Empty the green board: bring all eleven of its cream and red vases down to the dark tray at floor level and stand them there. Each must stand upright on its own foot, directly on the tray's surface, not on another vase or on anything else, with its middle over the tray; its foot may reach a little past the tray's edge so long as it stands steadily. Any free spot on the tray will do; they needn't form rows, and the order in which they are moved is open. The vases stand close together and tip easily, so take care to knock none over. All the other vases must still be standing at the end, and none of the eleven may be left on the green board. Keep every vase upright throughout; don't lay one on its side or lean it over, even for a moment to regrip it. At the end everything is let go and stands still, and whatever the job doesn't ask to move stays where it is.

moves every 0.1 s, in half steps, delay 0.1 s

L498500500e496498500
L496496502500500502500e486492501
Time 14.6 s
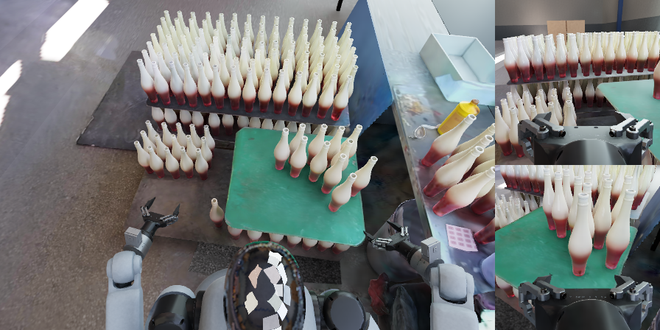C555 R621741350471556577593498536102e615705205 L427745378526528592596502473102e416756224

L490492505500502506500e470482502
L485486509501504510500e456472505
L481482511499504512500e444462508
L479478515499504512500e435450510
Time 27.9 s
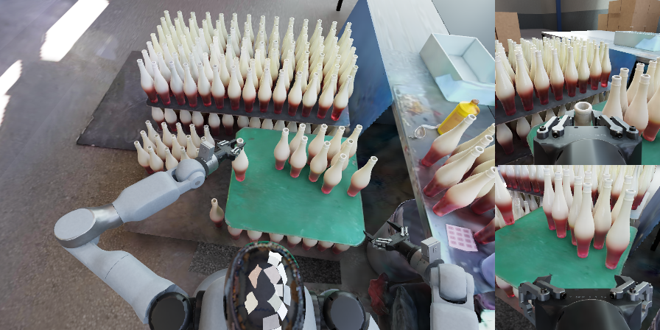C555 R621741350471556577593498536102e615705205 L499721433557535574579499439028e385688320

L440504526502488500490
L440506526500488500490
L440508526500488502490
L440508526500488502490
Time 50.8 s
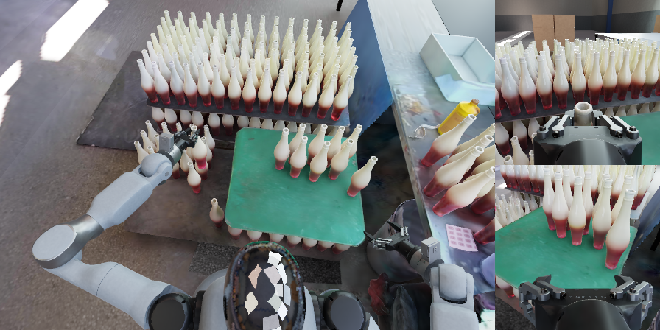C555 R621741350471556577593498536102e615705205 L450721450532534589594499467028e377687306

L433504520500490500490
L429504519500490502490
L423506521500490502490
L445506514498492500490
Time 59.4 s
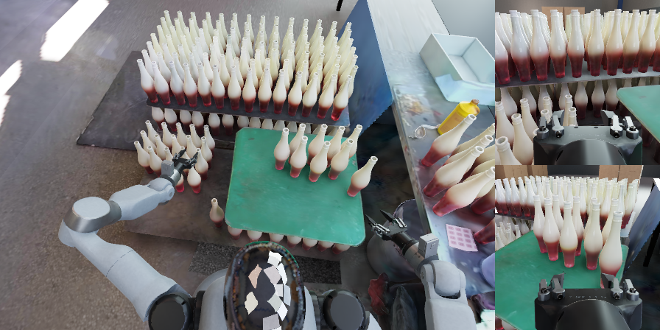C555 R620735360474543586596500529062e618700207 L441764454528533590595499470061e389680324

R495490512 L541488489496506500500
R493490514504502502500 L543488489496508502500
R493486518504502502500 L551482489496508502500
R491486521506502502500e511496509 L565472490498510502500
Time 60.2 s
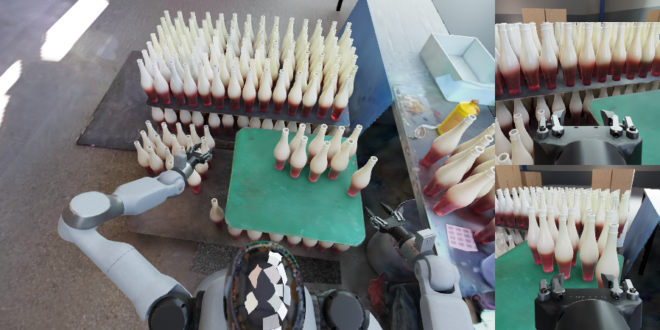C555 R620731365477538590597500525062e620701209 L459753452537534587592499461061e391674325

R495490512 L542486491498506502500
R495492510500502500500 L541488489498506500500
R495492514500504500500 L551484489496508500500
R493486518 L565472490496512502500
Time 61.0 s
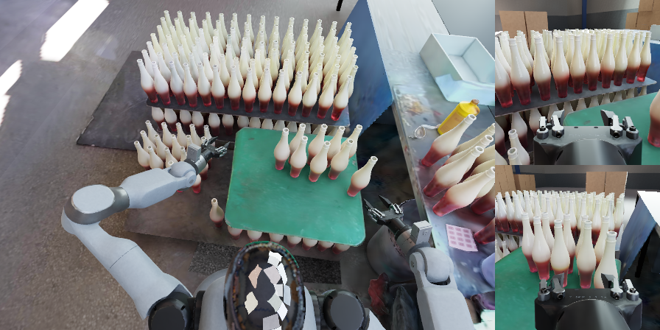C555 R619727371480537591598500521062e624700213 L479740450546533582587500452061e396667327

R495492508 L542484491498506500500e506498506
R495494508 L540488491496506502500
R495492512498502500500e511484511 L550486491496508502500
R497490514e513482513 L566468492498510502500
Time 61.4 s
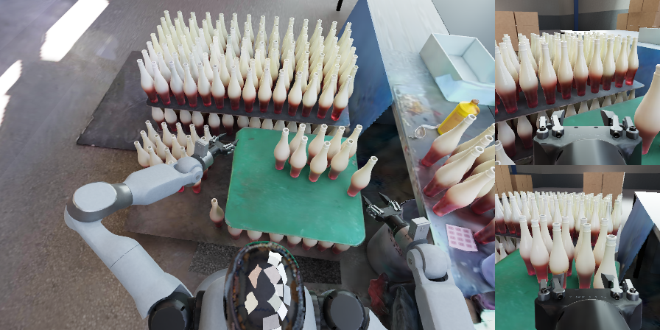C555 R618725374483537591598501519062e626700215 L491733449551533579584499446061e398665329

R495496508 L540486493498506502500
R497496508500502500500 L538484494498506502500
R499494510500504500500 L548484493496508502500
R495494510 L556474492498510502500
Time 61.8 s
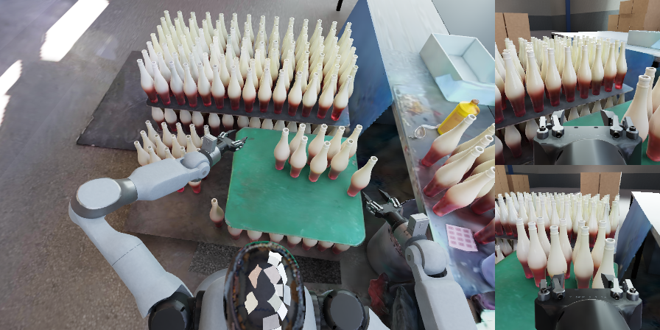C555 R618724376484537592599500517062e628698217 L501726448555534577582499442061e402662331

R493488518498504500500 L548478495500506502500
R494484526498508500500 L544482495498506502500
R487476541500508498500e531488542 L544488493498506502500
R487476549500510498500e538484556 L536490496498504502500
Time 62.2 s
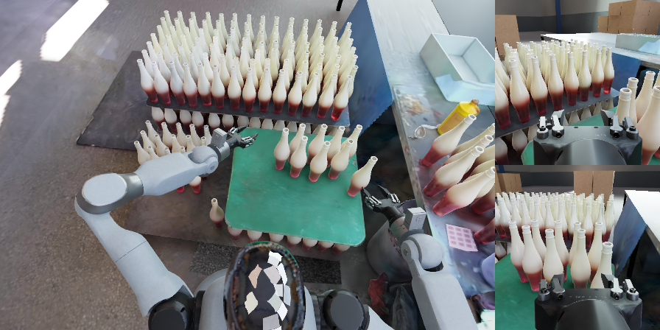C555 R618721381489538592599501511062e631698222 L511719447559533574578500438061e406659333

R485484555498512498500 L534500494496504502500
R483490555498512500500 L534500496498504502500
R481490555498510500500 L536504496498504502500
R484492557500512500500 L536506496498504502500
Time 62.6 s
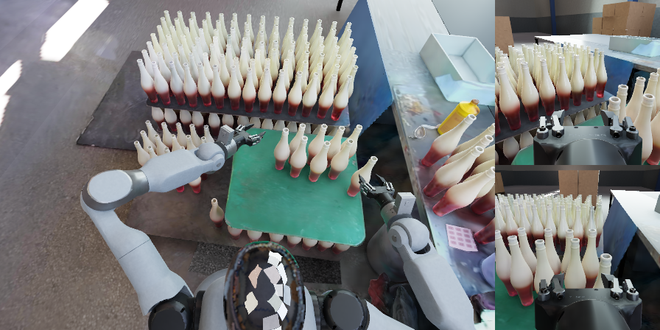C555 R617718392498539592600501501062e639696235 L519716446561533572576500435061e410658335

R488494559500512498500 L536510496496504502500
R486498559498512500500 L536512496496504502500
R488498561496512500500 L538512496498504502500
R488498561494512500500 L536516496498504502500
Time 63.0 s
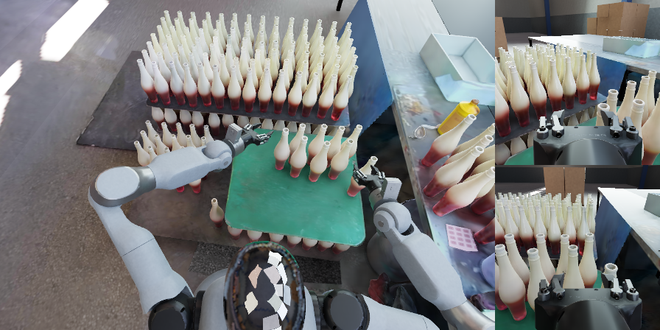C555 R615718403508541591600500492062e645695252 L527715445563533570574500433061e414657338

R490496561490512503500 L536516496496504502500
R492494559486510503500 L534516498
R496492538492506501500 L522516497e511512511
R498490532492504501500 L516518497498502502500e507512510
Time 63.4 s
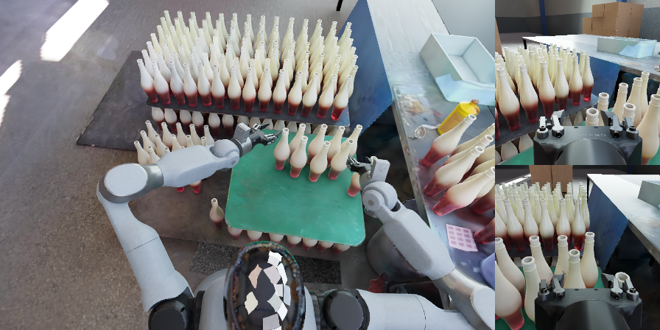C555 R613718414514548587599500484062e647693272 L535714444565533568573500431061e419657340

R498498530488506503500 L516518499
R496492534492506501500 L518516497
R498494526492504501500 L514514497498502502500
R497496520492502501500 L510516497
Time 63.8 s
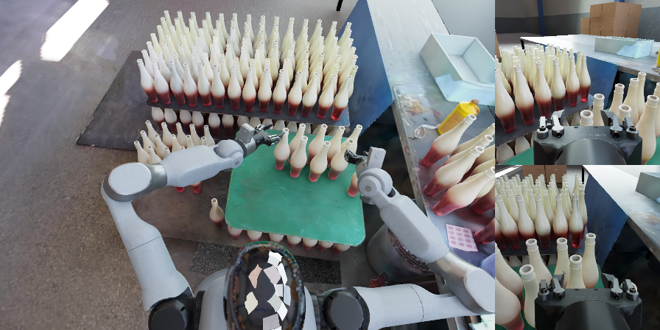C555 R612718420517554582598500480062e647691282 L538715444566533568572500430061e420658342

R501494518496502500500 L506516500
R499496514496502500500 L506516498
R499498512496502500500 L504516500
R499496512496500500500 L504516500
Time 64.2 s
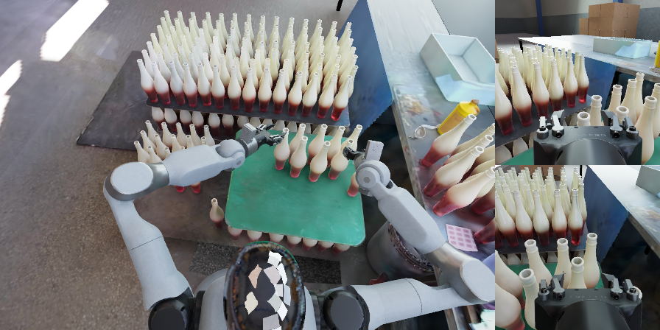C555 R612718423518557580598500478062e646690287 L540714444566533567571500430061e421658342

R501498510496500500500 L504516500
R501496512496502502500 L502516500
R501498508 L502518498
R502496504 L498516498
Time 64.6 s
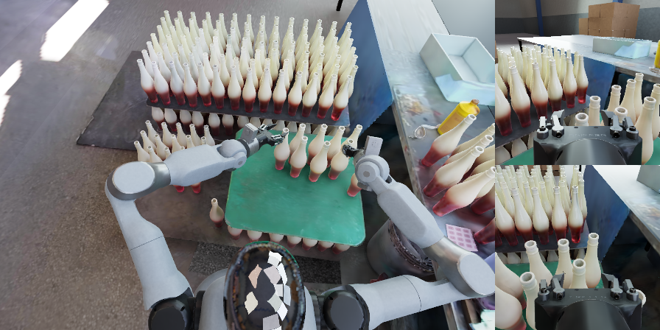C555 R611718425518560578597501478062e645690290 L541715444566533567571500430061e422658343

Re500488500 L498516498
Re500488500 L498516498
L498516498
L498516498
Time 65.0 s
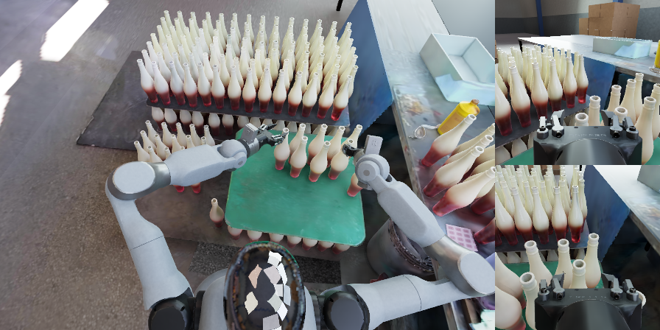C555 R611718425518560578598500478062e645688291 L541715444566533567571500430061e422658343

L498514498
L498510500
L498508500
L500504500
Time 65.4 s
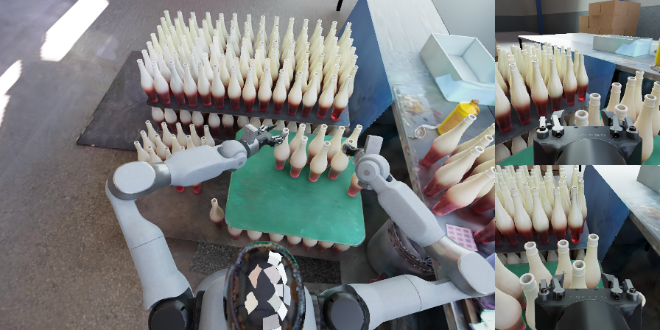C555 R612718425518560578597500478062e645688291 L541716444566534567571500430061e423658343

hold
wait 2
R501514516 L507516510
R502526530 L517530519
R504540538 L524538527
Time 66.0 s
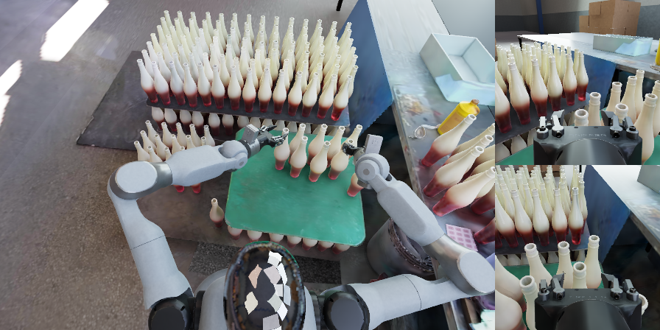C555 R611719427517559579597501478062e645688292 L542718445566534567571500430061e424659344

R507542540 L524538529
R508544538 L522536529
R508542536 L522536529
R508536528 L519528523
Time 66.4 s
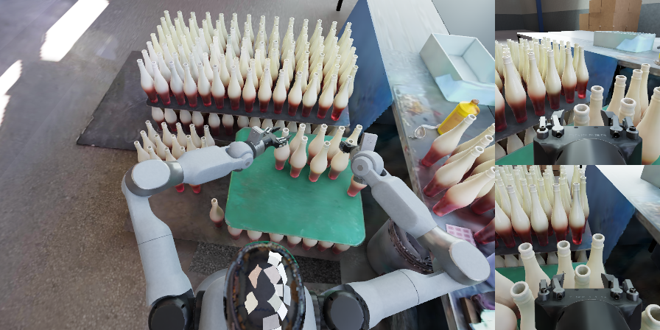C555 R612726435517559579597501478062e643688297 L547726450566534567571499430061e430664349

R507530522e493488516 L513520519e511532513
R505516512498500498460e497486510 L507508512500502500460e501522508
R504504504500500498460 L502500506500502498460
R500498500500500500460 L500494504502500500460
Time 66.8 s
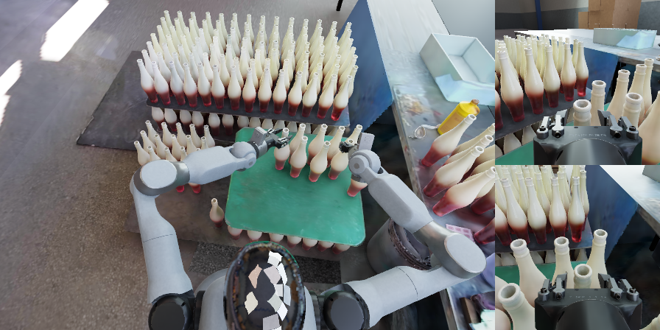C555 R613731439518560578597500478041e642687300 L550730452566535566571499430042e433669351

R500500498500500498468 L500496502500500500469
R500500498500500498473 L500496500500500500474
R500502498500500498473 L500496500500500500473
R500502500500500500473 L500496500500500500474
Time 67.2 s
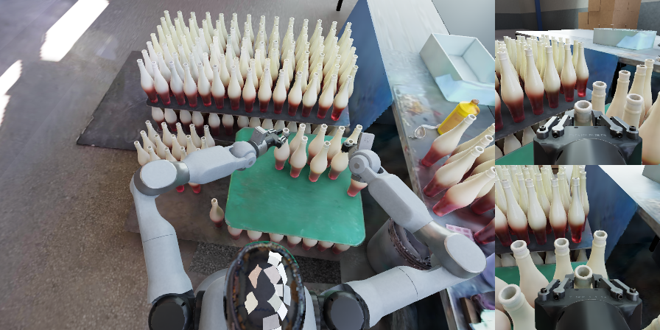C555 R613730439518560578597500478028e642687300 L550730453566535566571499430028e433669351

R500492500 L500488500
R500482500 L500478500
R500460500 L500456500
R502440502 L500434502
R500448504 L502440506506500496490e488492493
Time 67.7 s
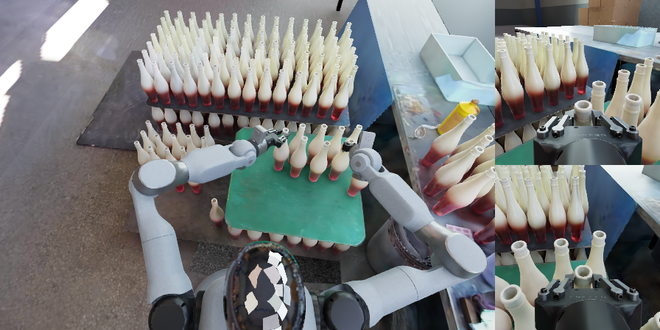C555 R614728438518561577597501477028e642686300 L549728452565537566571499430028e433667351

R498470504 L504462504504500496490e492502499
R498490502 L502488502
R498490502 L502486502
R500490502 L502482504
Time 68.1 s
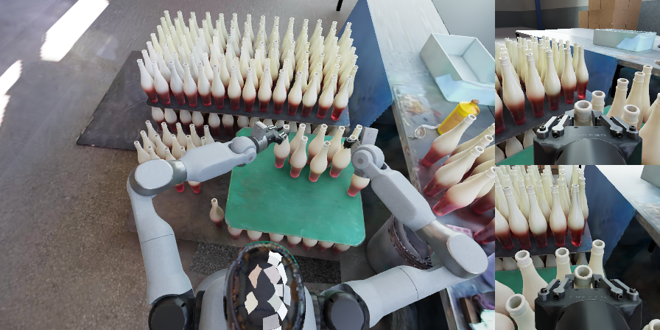C555 R613724438518560578597501477028e642685300 L550724452566536566571499430028e432667350

R500490502 L502482504
R500490502 L502482504
R498490502 L500486504
R498490502 L500490504
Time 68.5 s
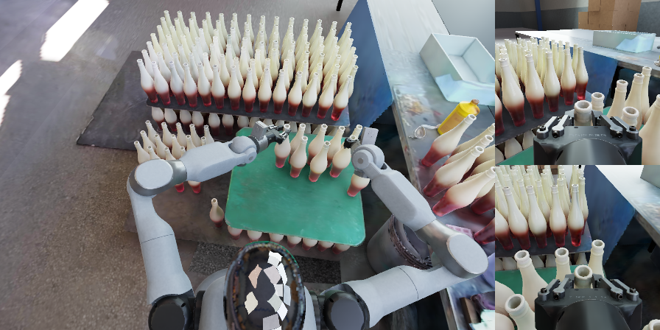C555 R614724438518560578597501477028e642685300 L550723452566536566571499430028e432667350

R498492502 L500492502
R500492500 L500496500
R500492500
R500492502
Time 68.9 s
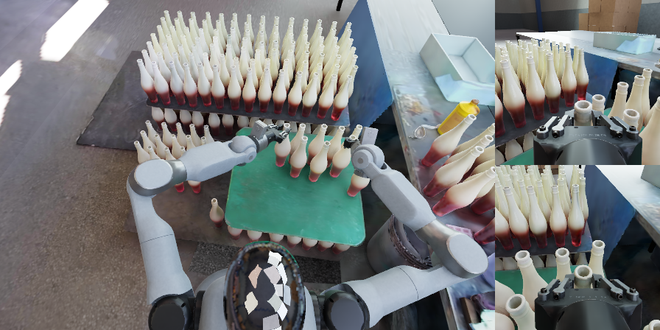C555 R613724438518560578597501477028e642685300 L550722452566535566571499430028e431666350

R500492502
R497492486 L492498499
R494492472500496498490 L480498497
R487492455500494498490 L468500496502498500490
R485492447502492500490 L460504495
R480492443502492500490 L455508493500496502490
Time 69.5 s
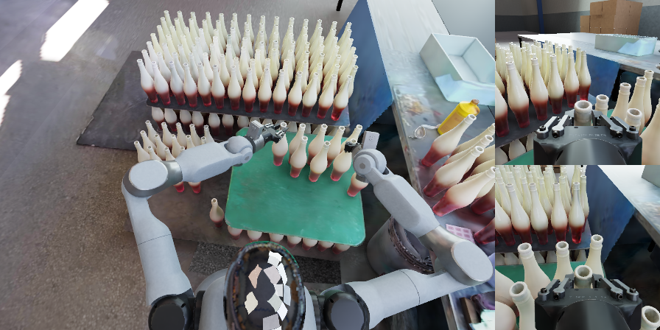C555 R613724432516561578598500479028e644686295 L545721452566534567572499430028e428666348

R480492441502492500490 L454504495498494502490
R474490444502490500490 L455502493
R469492446502490500490 L455504493500496500490
R461492450502490498490 L453508493500494502490
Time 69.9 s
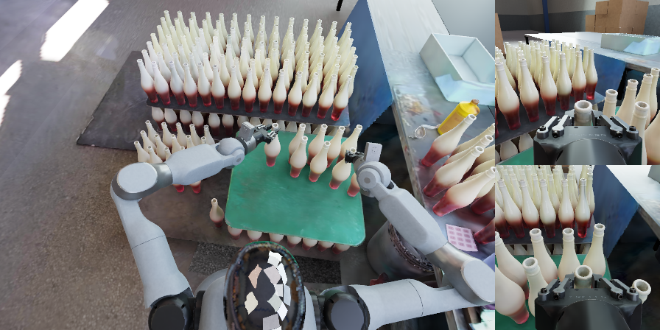C555 R609724421512560579599501485028e646689285 L536721451563534570574499433028e421665345

R457492453500490498490 L455508491
R451492459500490500490 L455504491500496502490e465506482
R448492467502490500490 L451506493500494500490e465506482
R442492476502490498490 L455506491498494500490
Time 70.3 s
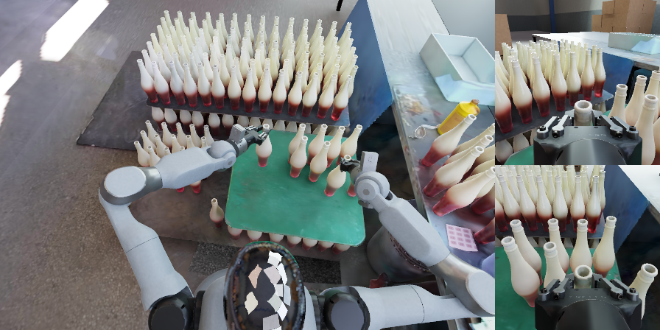C555 R600723412507561579600501491028e647690280 L526721450560534572577500436028e414665341

R439492480502490500490 L457504491
R435490490504490500490 L454504495500494500490
R435492494502490500490 L454506495500494500490
R436494498502488500490 L455508491498494502490
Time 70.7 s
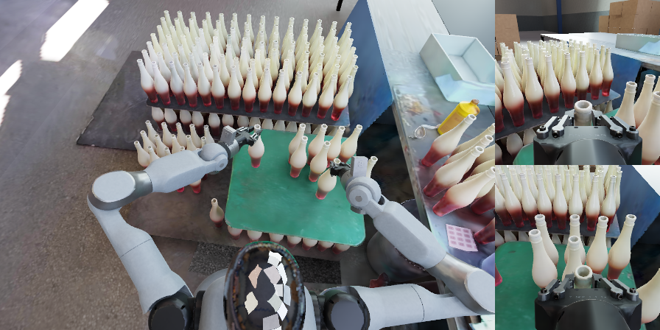C555 R589723408502561579600500498028e646689282 L517721449557534575579499439028e408665337

R436492502502488500490e494476528 L455504493498494502490
R436492506502490500490e492472533 L455504493500494502490
R436492508502488500490 L453506493500494502490
R433494510502488500490 L449506491500492500490
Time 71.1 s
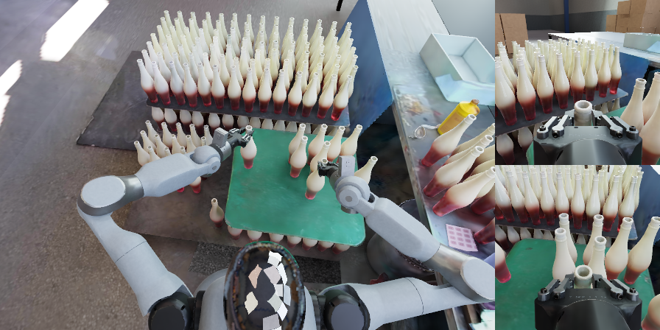C555 R576723409495561579600501506028e645686288 L508721448554534577582499443028e403665333

R429496511502486500490 L445504491500492500490
R425498511502486500490 L443506492498492502490
R450498509502492500490 L460506495
R450498509500490500490 L462504494500496500490
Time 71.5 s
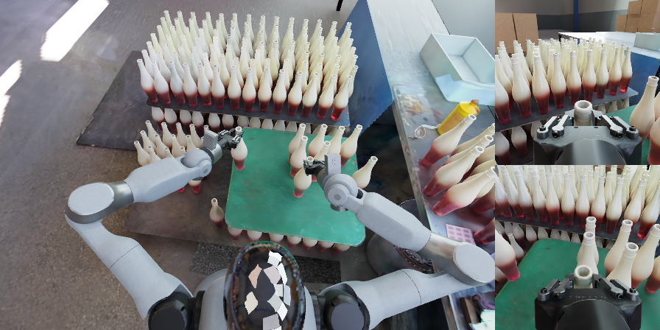C555 R562723410488560579599500515028e643682297 L497721447549534580585499448028e397665328

R439496512500488500490 L453506491500494500490
R425496513502486500490e475466550 L441506492500490502490
R446494509502490500490e482470533 L461504492500494502490
R450496509502492498490 L463506492498496500490e479512479
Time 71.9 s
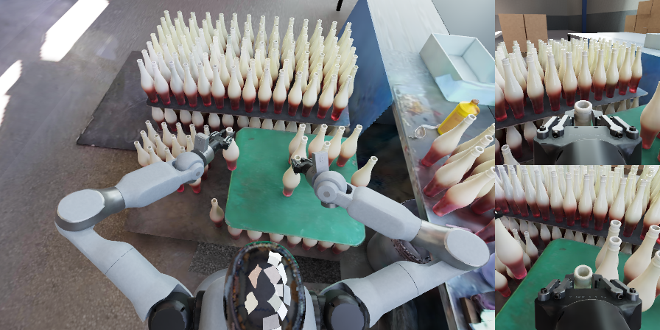C555 R550723412481561577597501523028e639678305 L488721446545534583588499452028e393666323

R441494514502490500490 L453510491498494500490
R425496513500486502490 L443508494500492500490
R450496509500490502490 L465508492
R455494511502492500490 L468508494498494502490
